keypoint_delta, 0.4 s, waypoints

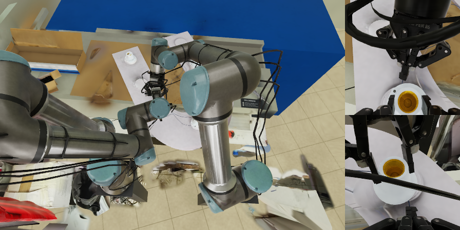R -71 912 555, -9 86 -50, -98 0 19, 1. L -57 875 492, -9 87 49, 99 1 16, 43. Camera 942, 2 89 46, 100 -2 0

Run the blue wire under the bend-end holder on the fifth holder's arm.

R500500500496500501505500499 L500506500461500494539501507
